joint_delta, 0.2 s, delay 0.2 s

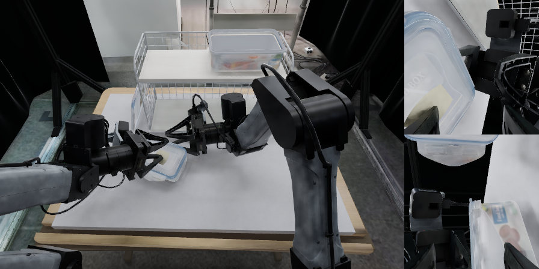R joints 18 126 55 47 -77 62, 342 57 74, -11 99 -9, 9 -8 -99, 55. L joints -8 73 20 20 38 -67, 291 83 92, 56 -71 -43, 26 -34 90, 53. Camera -72 -27 565, 66 1 -75, 1 -100 0

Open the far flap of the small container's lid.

R481500536510463526499 L500518484476476500501
